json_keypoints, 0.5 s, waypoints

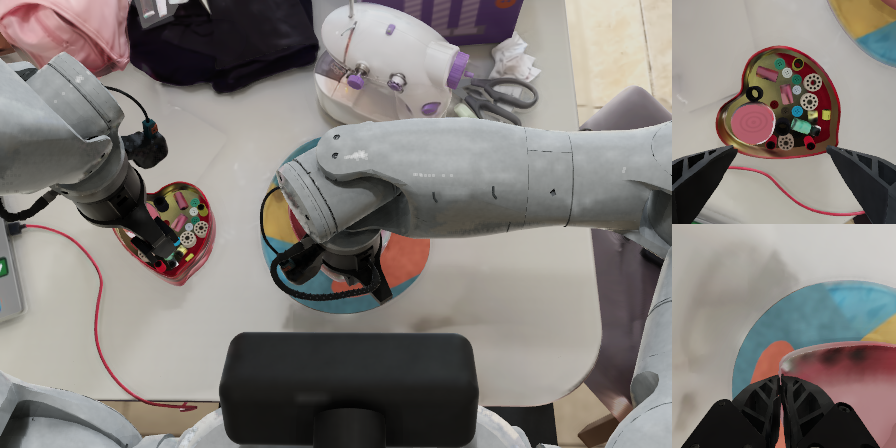R 286 12 29, 0 0 -100, 84 54 0, 2. L 315 268 79, 0 0 -100, -66 -75 0, 78. Camera -7 -17 886, 38 6 -92, 3 -100 -5
{"right": {"points": [285.9, 11.8, 148.9, 276.9, 6.1, 28.9, 295.1, 17.8, 28.9]}, "left": {"points": [314.6, 268.0, 199.4, 282.5, 231.6, 79.2, 347.7, 305.0, 79.6]}}

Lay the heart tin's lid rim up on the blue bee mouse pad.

{"right": {"points": [285.4, 12.1, 140.1, 276.8, 6.5, 20.2, 293.6, 17.3, 20.1]}, "left": {"points": [314.5, 268.0, 199.4, 282.3, 231.4, 79.2, 347.9, 305.2, 79.7]}}
